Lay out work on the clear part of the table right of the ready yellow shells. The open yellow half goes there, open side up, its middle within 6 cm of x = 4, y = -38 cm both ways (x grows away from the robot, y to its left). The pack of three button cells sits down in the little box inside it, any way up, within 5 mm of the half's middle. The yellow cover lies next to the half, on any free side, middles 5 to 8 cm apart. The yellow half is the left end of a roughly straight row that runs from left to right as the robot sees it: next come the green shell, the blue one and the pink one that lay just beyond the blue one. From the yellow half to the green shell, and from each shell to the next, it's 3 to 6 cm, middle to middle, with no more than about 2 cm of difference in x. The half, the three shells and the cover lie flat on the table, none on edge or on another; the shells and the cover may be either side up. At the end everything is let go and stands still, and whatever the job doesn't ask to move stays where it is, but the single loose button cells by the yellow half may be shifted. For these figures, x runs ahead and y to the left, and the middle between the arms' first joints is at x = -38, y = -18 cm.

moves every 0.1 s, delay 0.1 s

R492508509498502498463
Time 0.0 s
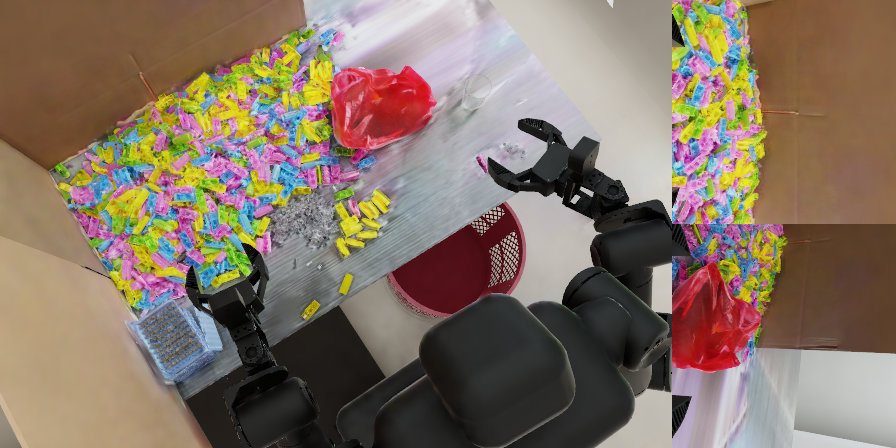C575 R571770363427527563566500575095e632793257 L440775311461530587591498542095e495802204

R484516518496503496462
R475519518496502496466
R473521515496503496480e502501529
R473521511495502496495e501501527
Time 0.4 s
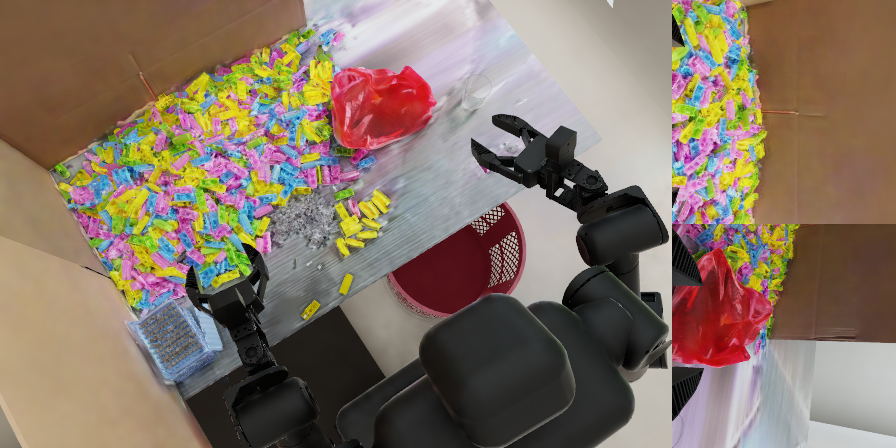C575 R565776370433534566570500572060e631795266 L440775311461530587591498542095e495802204

R475523507495502495500
R473524505495503495500
R472524502495502496500
R471523499495502497500e485504514
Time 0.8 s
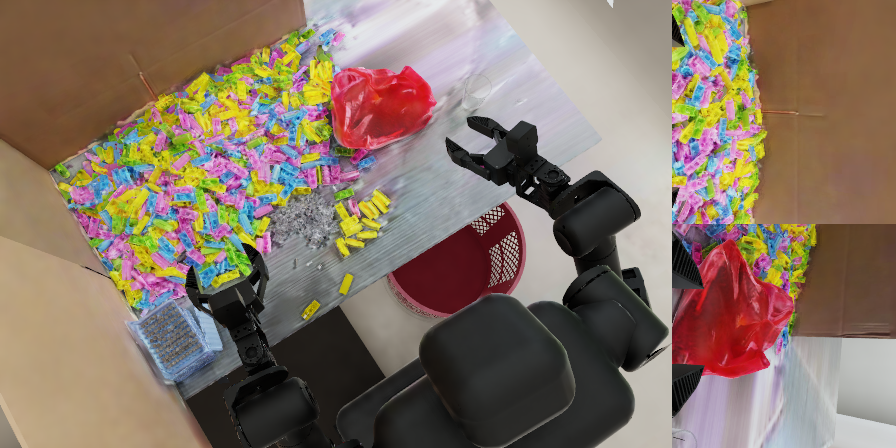C575 R555786373439543566573500568058e627796275 L440775311461530587591498542095e495802204

R471525497495503496500e484504511
R473525496495503496500
R472524494495503497500
R472525494495503496500
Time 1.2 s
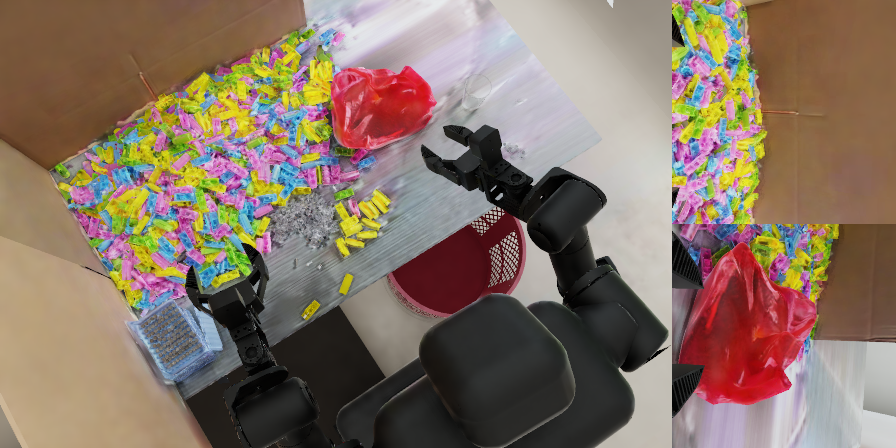C575 R545796372445551566577500564058e620798279 L440775311461530587591498542095e495802204

R471524493495502496500e478504508
R471524494494502497500e478503508
R473525495494503496500
R472524494494503496500
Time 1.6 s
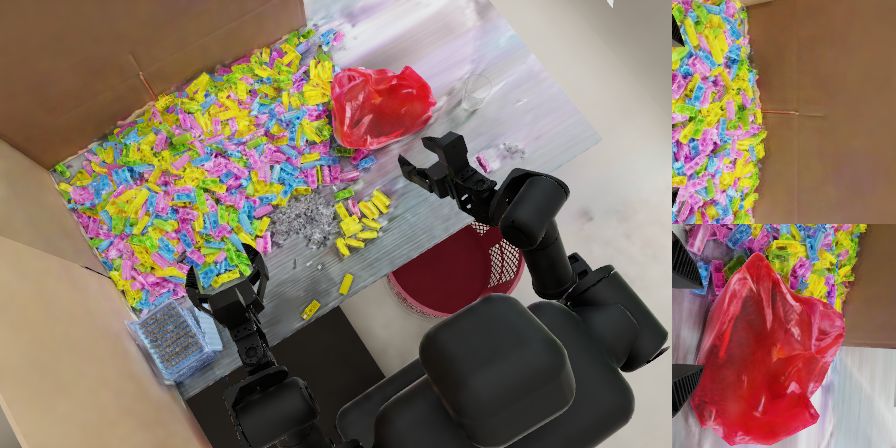C575 R535807370452559565580500560058e610800281 L440775311461530587591498542095e495802204

R472522495495503497500
R476519497495502498500e483500506
R479516497496502498500e489499509
R486513501498502498500
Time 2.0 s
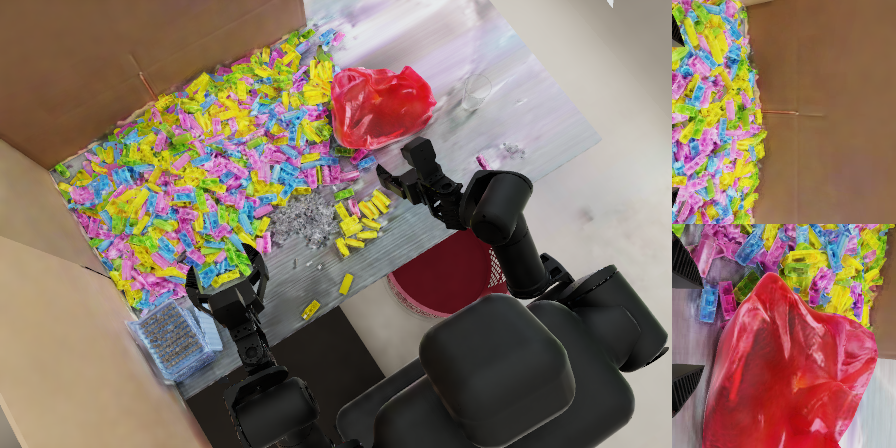C575 R525815368458566562583500556058e600800282 L440775311461530587591498542095e495802204

R489508499
R491505500498501499500
R491505501
R490504501498501499500e499498511
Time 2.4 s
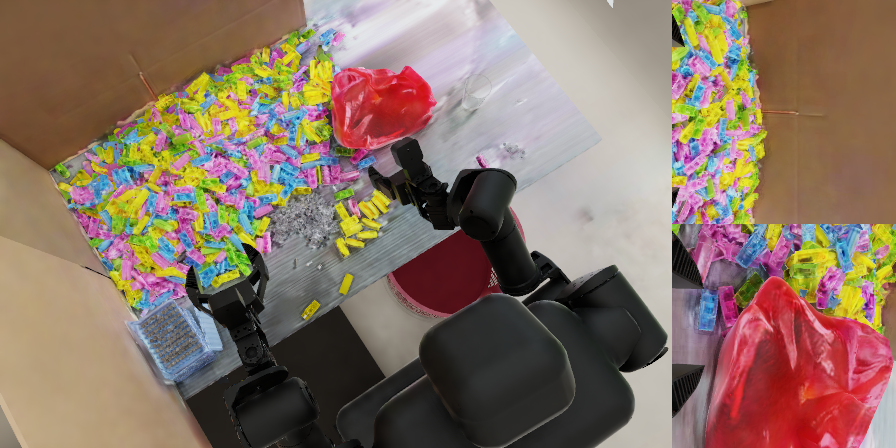C575 R521819369460568561584500555058e597800284 L440775311461530587591498542095e495802204

R493504501e504498513
R496504504
R495504501499500499500
R495503501
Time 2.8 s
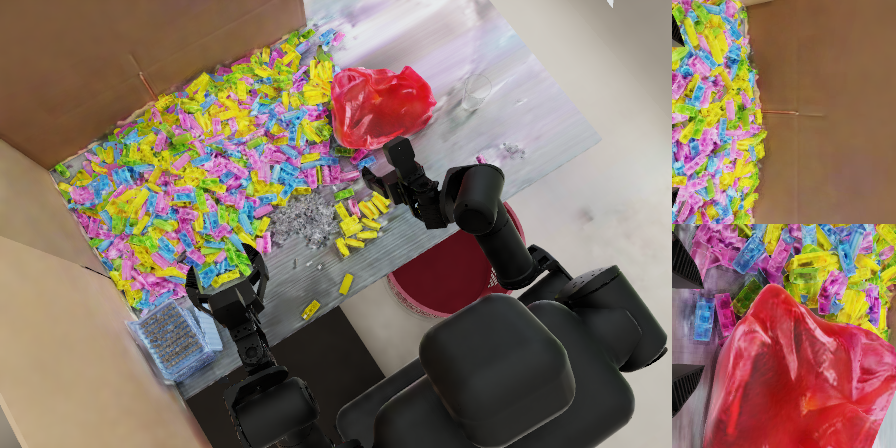C575 R519821369462570561584500554058e597799287 L440775311461530587591498542095e495802204

R494502501e504498510
R496502500499501500500e509497512
R500502502
hold
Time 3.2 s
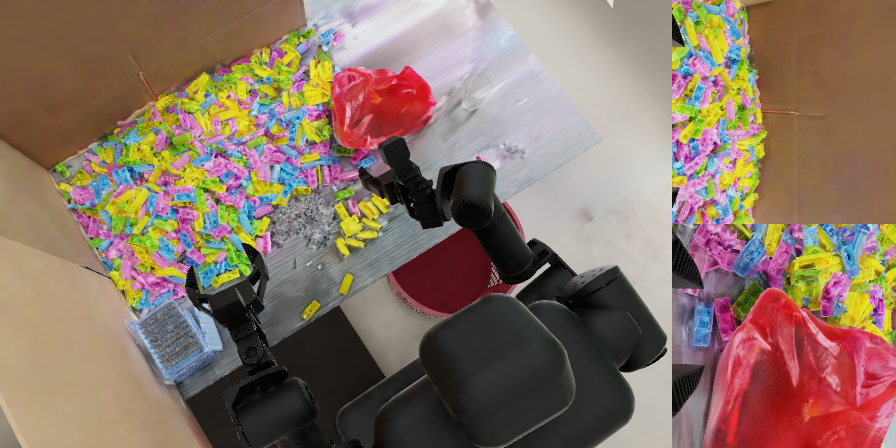C575 R517822369462571560585500553058e598799289 L440775311461530587591498542095e495802204

hold
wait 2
R499500502
R497501503
R496502504
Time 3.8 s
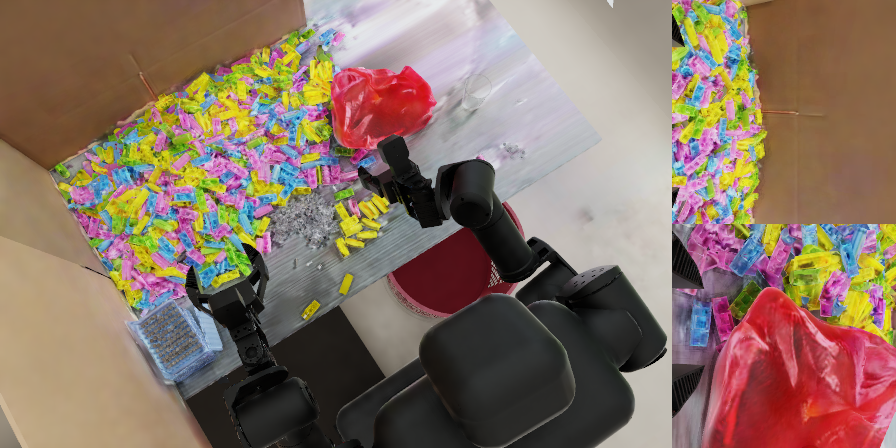C575 R517822370463571560585500553058e598798291 L440775311461530587591498542095e495802204

R496502504e511496515
R496502504e513495517
R498503505
R496502502
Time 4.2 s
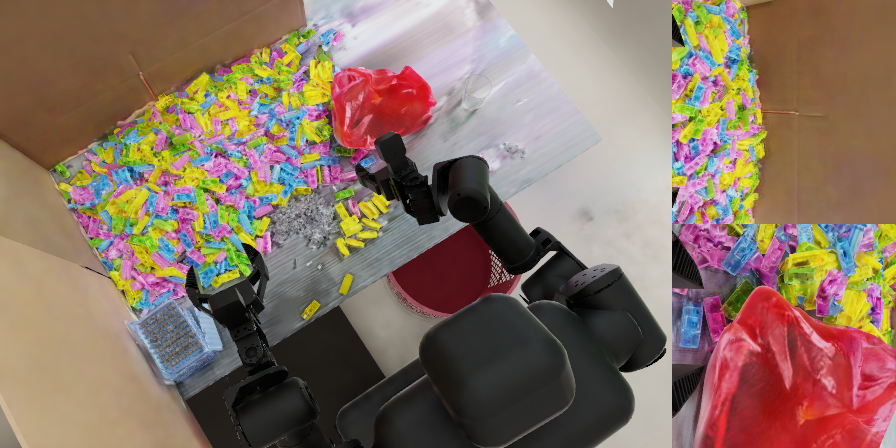C575 R515823371463571560585500553058e601797295 L440775311461530587591498542095e495802204

R497501503e508495512
R497502504e510494515
R498503505
R496503503
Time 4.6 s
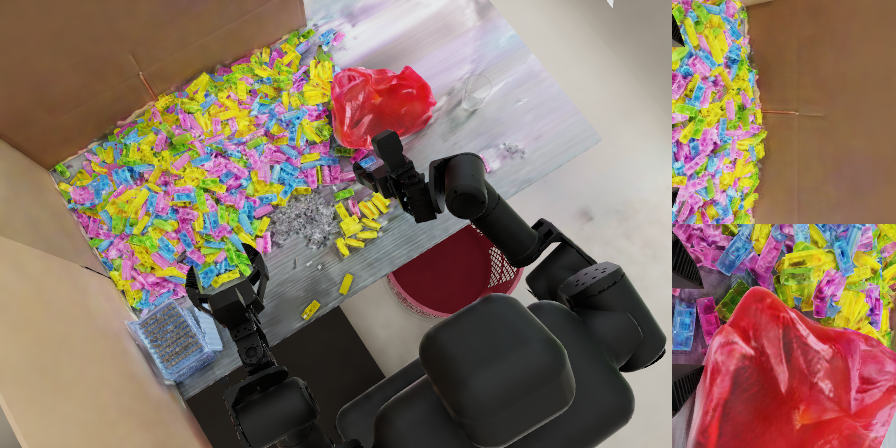C575 R514823373463571560585500553058e603795299 L440775311461530587591498542095e495802204

R496502504
R496502504e503495510
R496501503e505495511
R498502503
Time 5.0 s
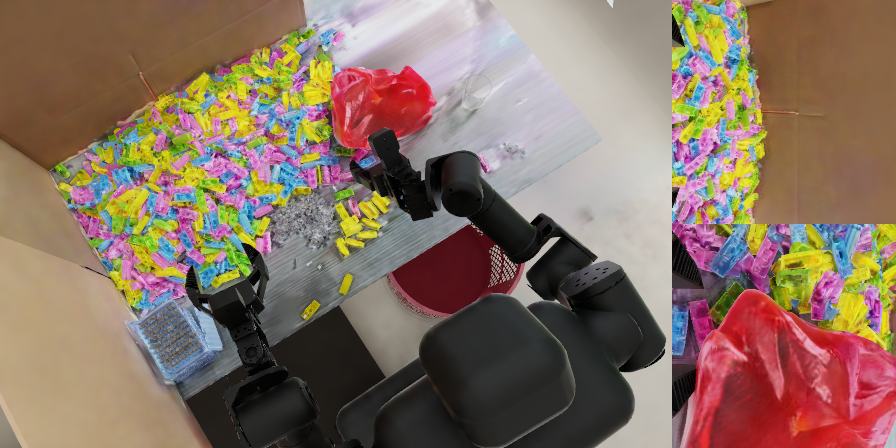C575 R512824374462571560585501553058e603794301 L440775311461530587591498542095e495802204

R497503502
R497504503
R497504504500501500500
R497503504e503496508
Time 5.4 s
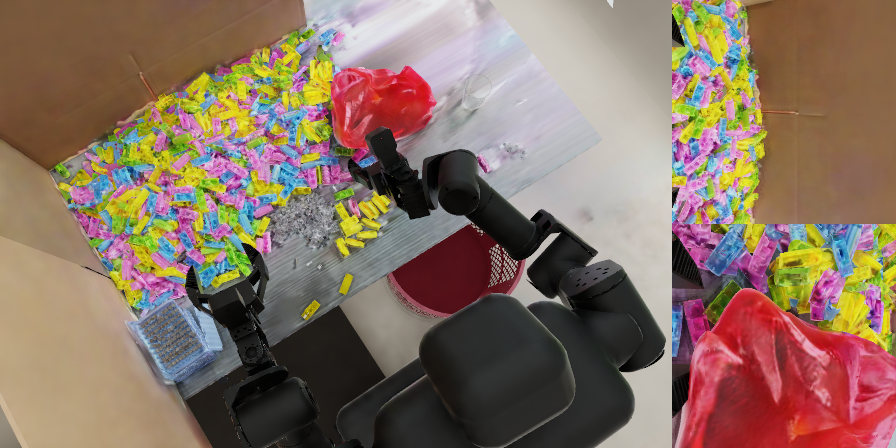C575 R511825375463571560585500553058e603793303 L440775311461530587591498542095e495802204

R495503502e504495509
R498503503
R498504501
R499504502
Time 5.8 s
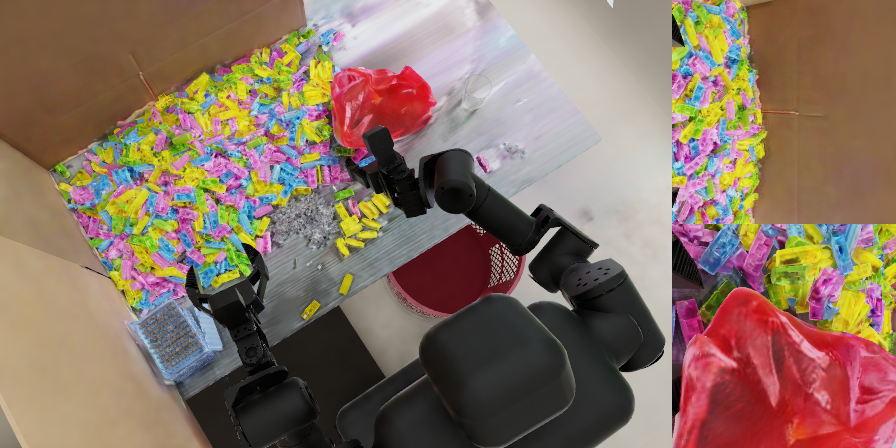C575 R510826376463571560585500552058e604792306 L440775311461530587591498542095e495802204

R499504501
R499504501
R499505501
R499504502e504497506
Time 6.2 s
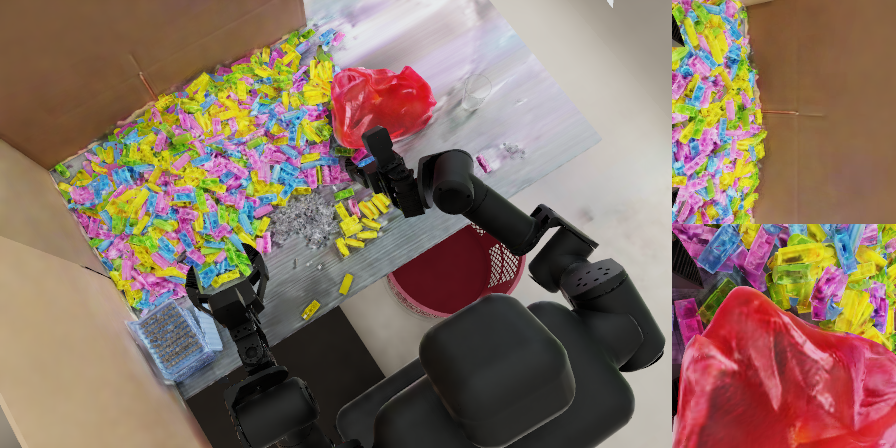C575 R510828377463571560585500552058e604792306 L440775311461530587591498542095e495802204

R499504502e504496506
R499504502
R499504500
R499504501
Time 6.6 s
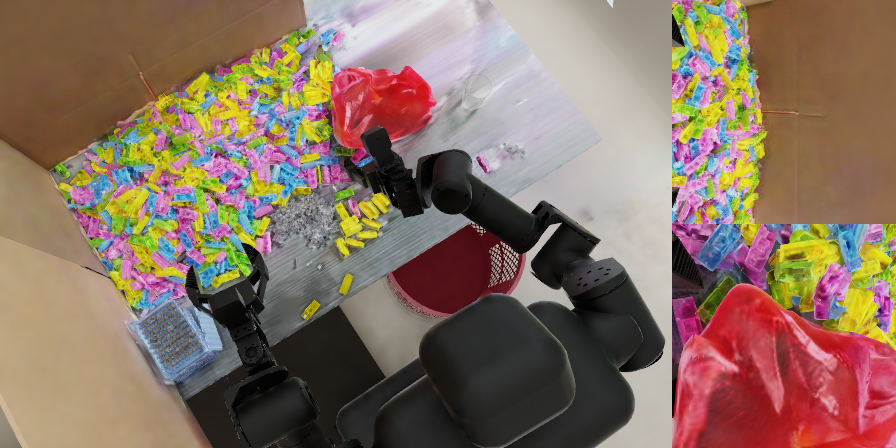C575 R509830377463571560585500552058e605791307 L440775311461530587591498542095e495802204

R498505502
R499504501
R498503501
R498504501
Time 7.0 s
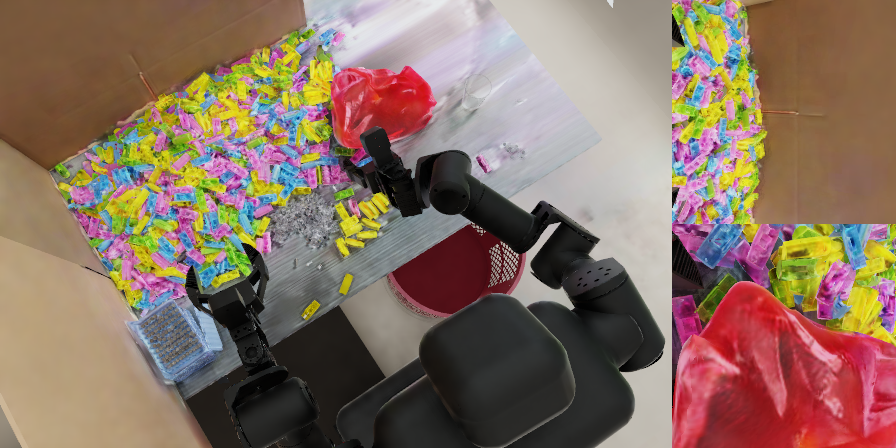C575 R509831378463571560585500552058e604791307 L440775311461530587591498542095e495802204

R498504501
R498505500
R499507500
R500500500
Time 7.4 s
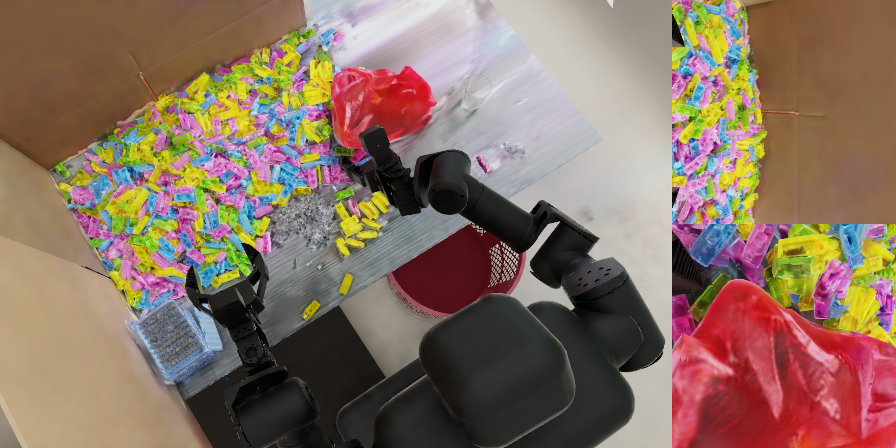C575 R508832379463570561585500552058e604791308 L440775311461530587591498542095e495802204

R500500500500500500500
hold
hold
hold
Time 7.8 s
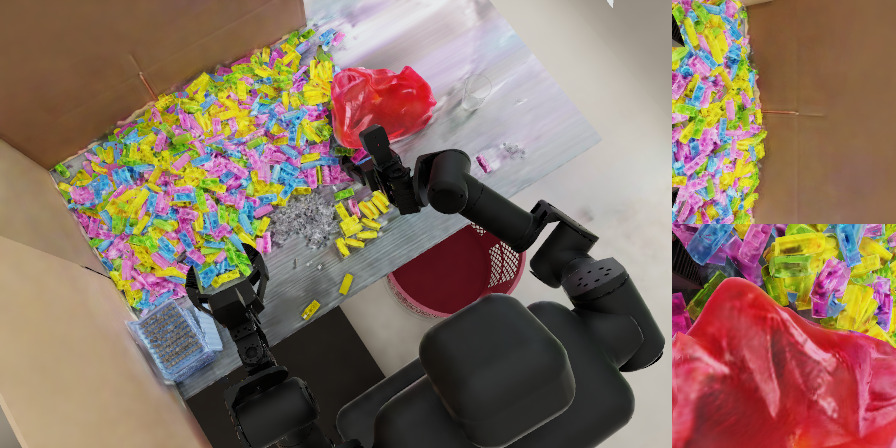C575 R508832380463570561586500552058e604791308 L440775311461530587591498542095e495802204

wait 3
R500499497
R500498494499499499500
R500498496499499499479
R500498500500500500479
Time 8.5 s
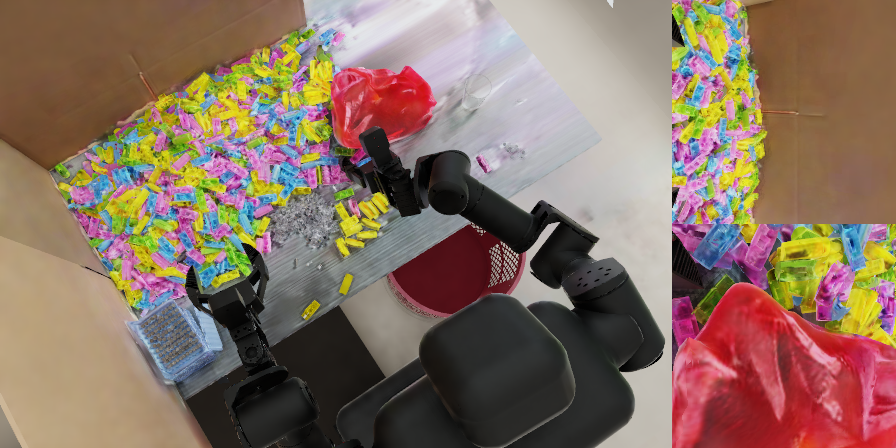C575 R508832378463571560585500553056e604791308 L440775311461530587591498542095e495802204

R500499501500500500483
R501500501500500499491
R501500501500500499491
R501500501500500500491
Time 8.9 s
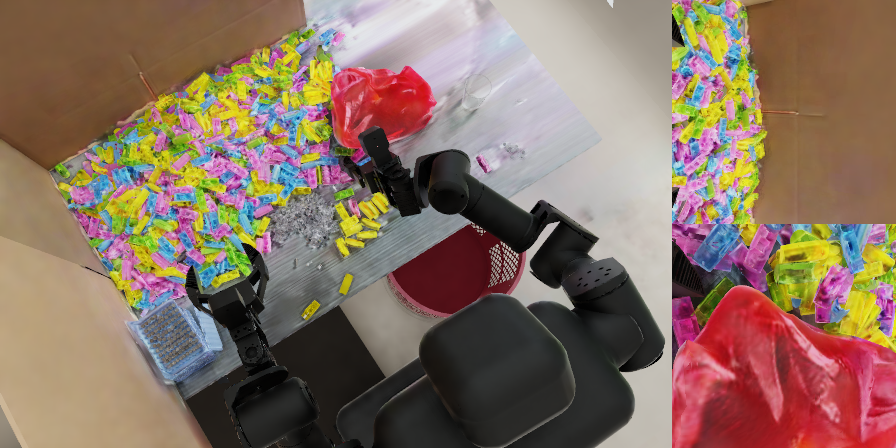C575 R508831378463571560585500553046e604791308 L440775311461530587591498542095e495802204

hold
hold
R503493496
R506486491
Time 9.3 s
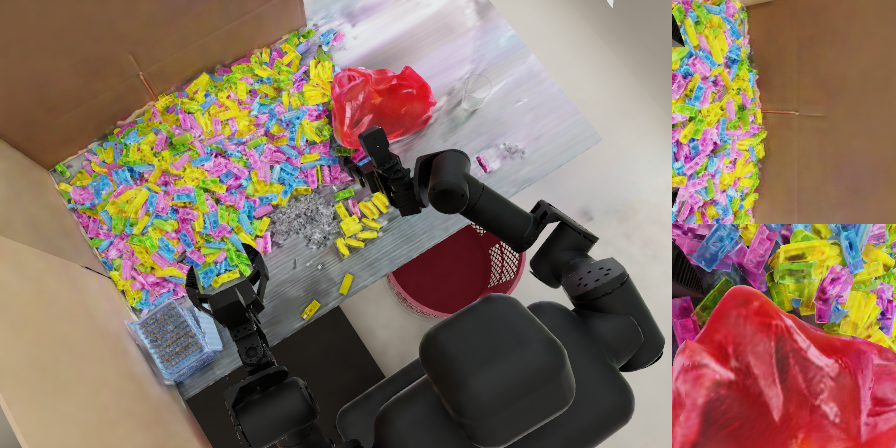C575 R508831378463571560585500553046e605791308 L440775311461530587591498542095e495802204

R511478488500494500490
R517475487500488500490
R527479493501483500490
R531486495501481501490
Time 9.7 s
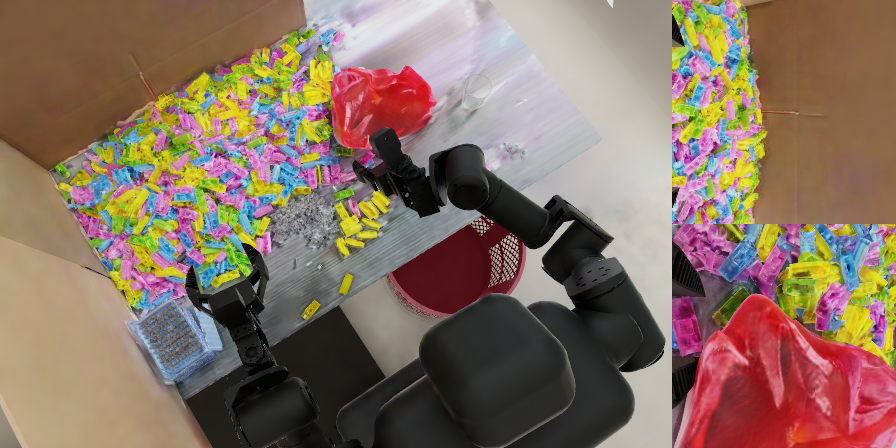C575 R513823373456571554578501563046e613788309 L440775311461530587591498542095e495802204

R537493500502481500490
R536496500501480499490
R536498501501480499490
R536498501501481500490
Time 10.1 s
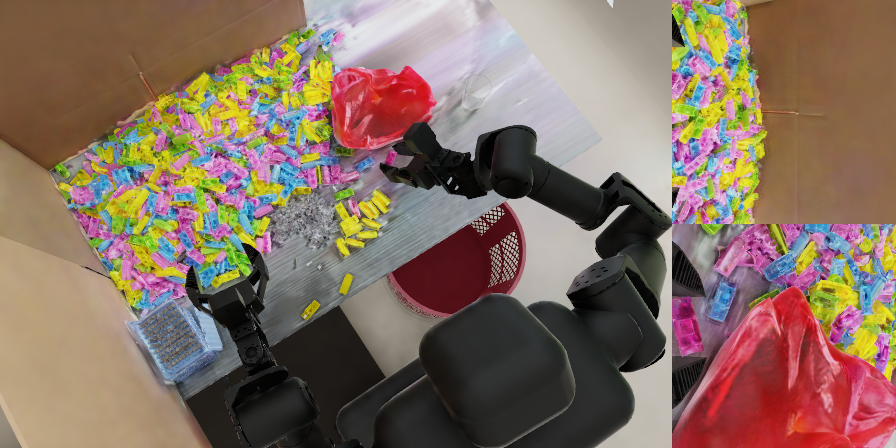C575 R527821372441571539556501583046e635775315 L440775311461530587591498542095e495802204

R537501500501481499490
R536501500501480499490
R537502500500480499490
R538504500500481498490
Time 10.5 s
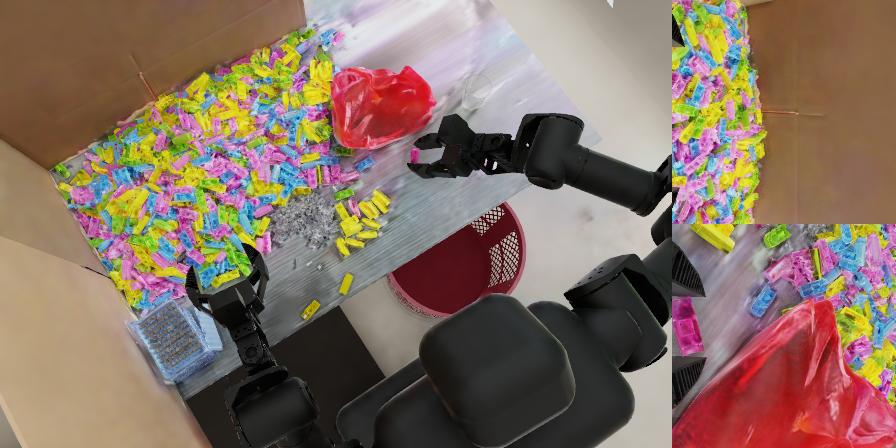C575 R540820372432570521530500595046e651758316 L440775311461530587591498542095e495802204

R538504501500481498490e515472498
R537503500500481499490e511479498
R537505502500482500490
R534506502500483499490
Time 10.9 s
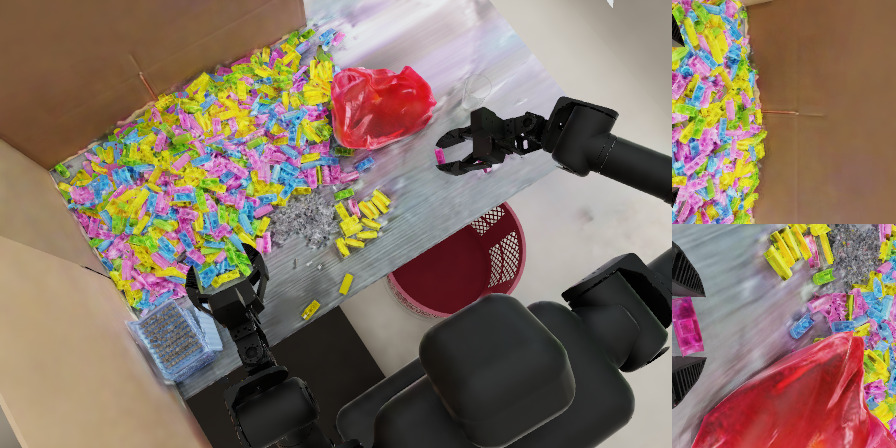C575 R555820371429570501501500600046e656747316 L440775311461530587591498542095e495802204

R524506502500489499490
R514509502500491500490
R510512500500490500490
R507513500500491500490
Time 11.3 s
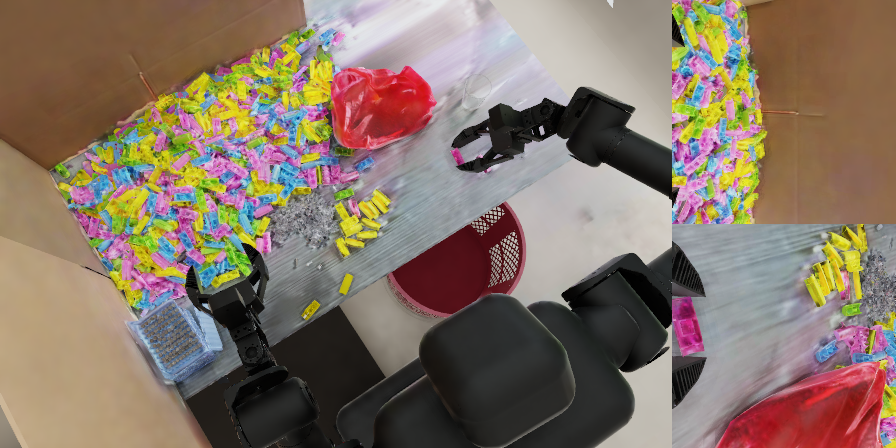C575 R564824372431571488483500599046e656748316 L440775311461530587591498542095e495802204

R505509501500492501490
R502504501500496501490
R500504501
R499505500
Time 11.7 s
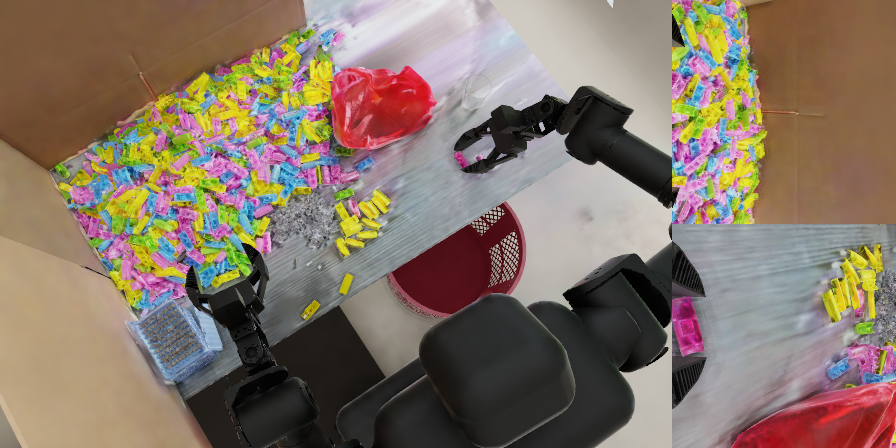C575 R566827372432571482475500597046e653753316 L440775311461530587591498542095e495802204

R498506499
R498505499
R498505500
R499505500
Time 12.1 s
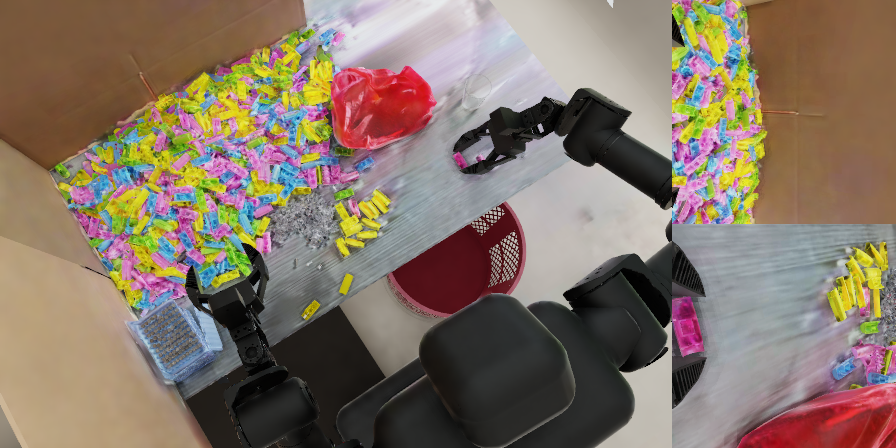C575 R566830372432571482475500597046e653755316 L440775311461530587591498542095e495802204

R499504499
R499501499500499500514
R498500499500499500512
R498499499500500500509
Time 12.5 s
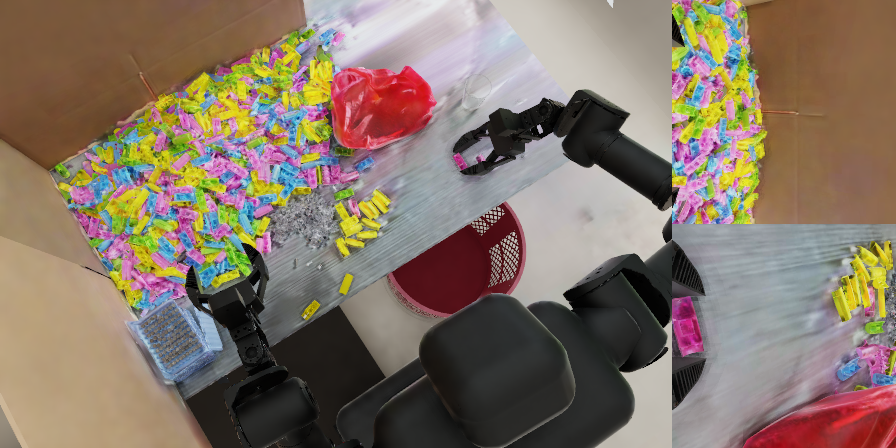C575 R566831372432571482475500597051e652756316 L440775311461530587591498542095e495802204

R498500499
hold
hold
hold
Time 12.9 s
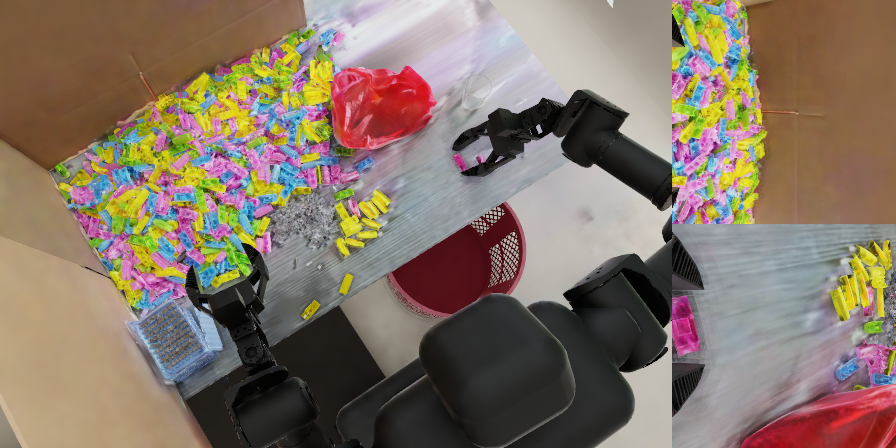C575 R566831372432571482475500597056e652755316 L440775311461530587591498542095e495802204

R500493499
R500486499
R497478502501506500500
R493474502501512499500
R486480498500515497500
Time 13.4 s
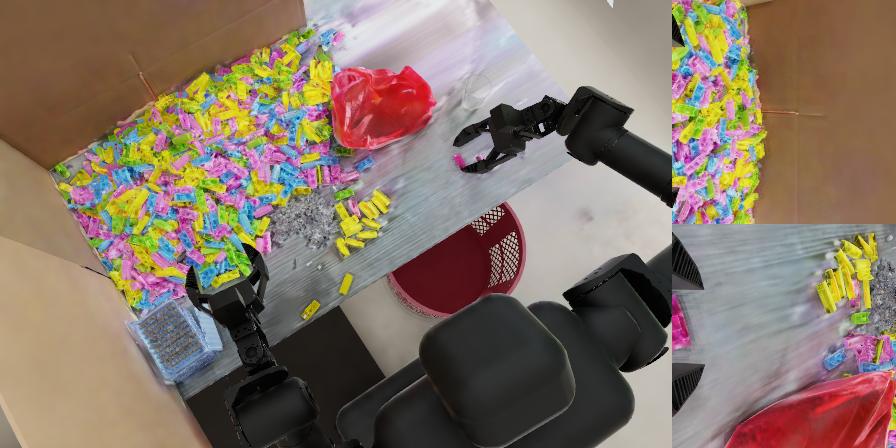C575 R565825373431571487482500598056e655751316 L440775311461530587591498542095e495802204

R479487496500516496500
R474493495500517497500
R472493497500518498500
R470495497500518498500
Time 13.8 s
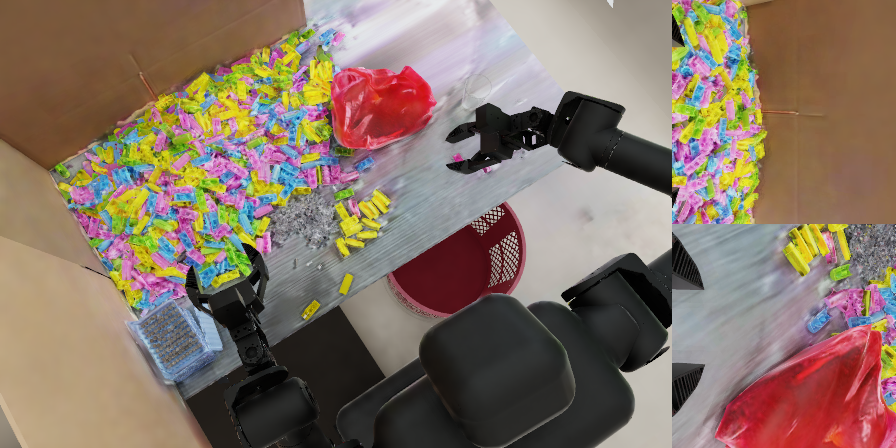C575 R557821373434575505508500600056e656745316 L440775311461530587591498542095e495802204

R469495498500517498500
R469495498500517499500e477544500
R469496498500518499500e469549499
R469495499499518499500
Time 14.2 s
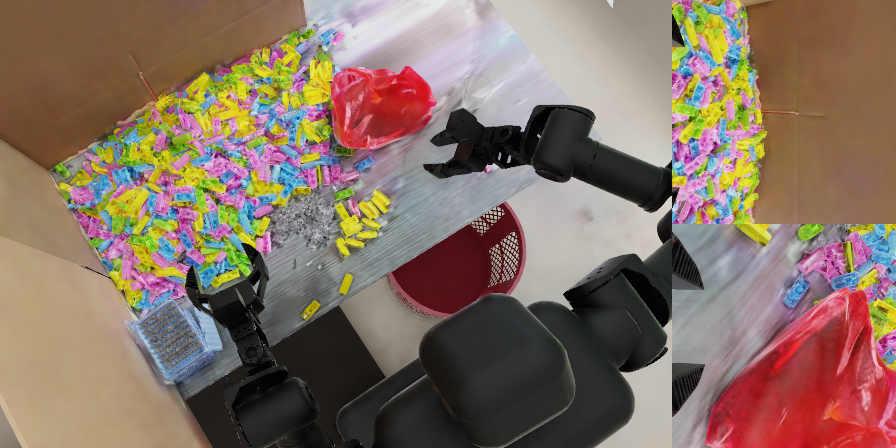C575 R546821373441577522535500594056e649759316 L440775311461530587591498542095e495802204

R469494501499518499500
R469494502499519500500
R470496501499519500500
R471498501498519499500e446529495
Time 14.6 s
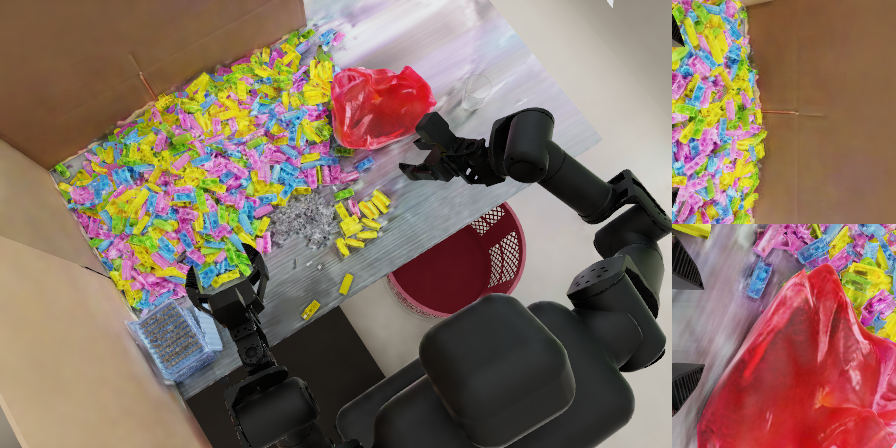C575 R535820372452579537560499580056e630778315 L440775311461530587591498542095e495802204

R471499500498518499500e454518497
R473502501498519499500
R470504497497518500500
R482503498497510500500e483502501
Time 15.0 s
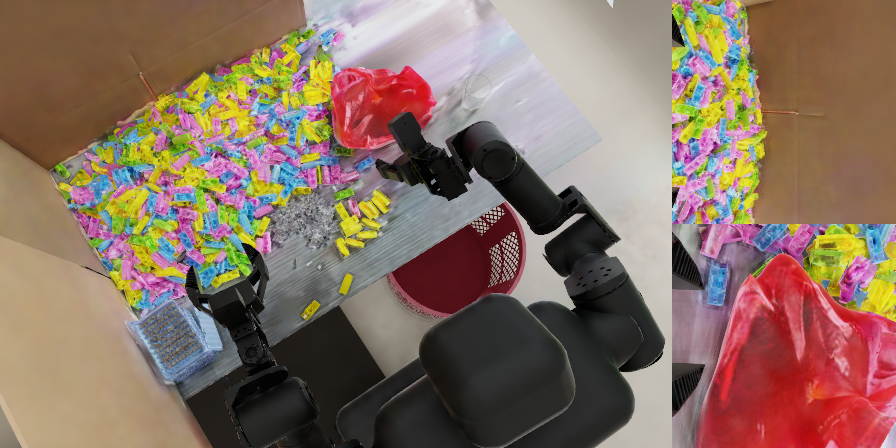C575 R524820373465581547580499561056e610788312 L440775311461530587591498542095e495802204

R485504498498509500500e490498504
R489506504500513498500
R482508496498511499500
R490504498498506500500
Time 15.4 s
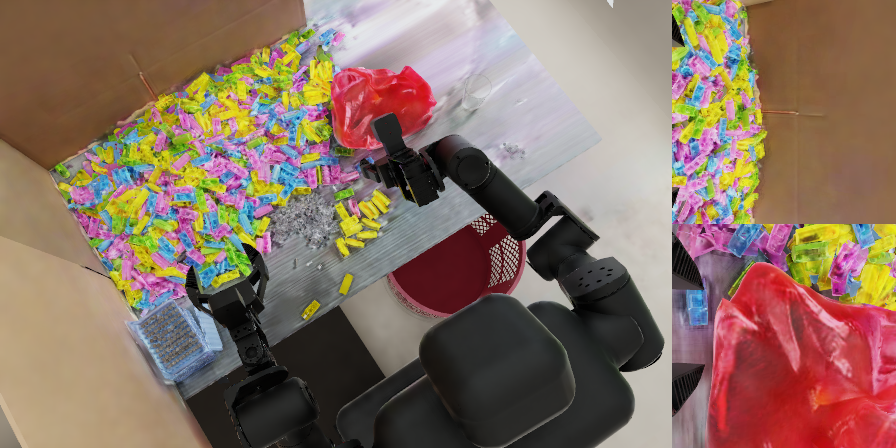C575 R518822373474582550588500547056e602789311 L440775311461530587591498542095e495802204

R494504500499505500500e496498503
R495505501500506500500e498498504
R495506500500505499500
R496505500499505499500
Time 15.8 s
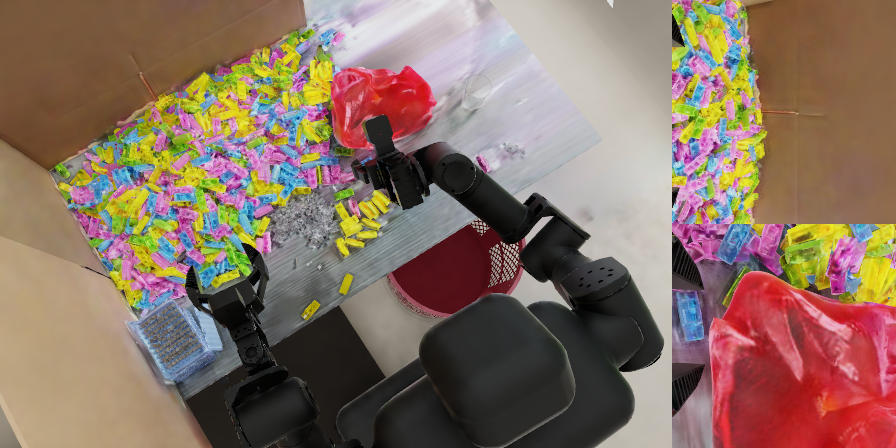C575 R515824372478583551592500539056e599790310 L440775311461530587591498542095e495802204

R495504499499505500500
R496504500499504500500e499497504
R496504499499504500500e501496507
R498503502500504499500
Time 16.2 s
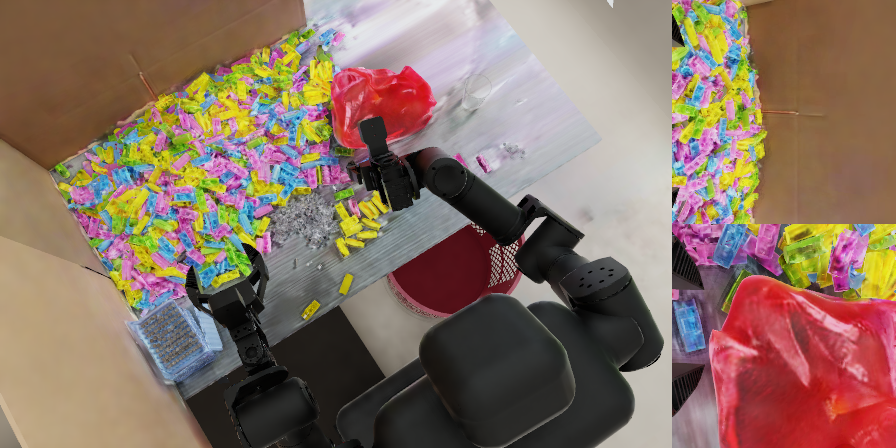C575 R513826372481584551594501533056e596790310 L440775311461530587591498542095e495802204

R498502500
hold
hold
hold
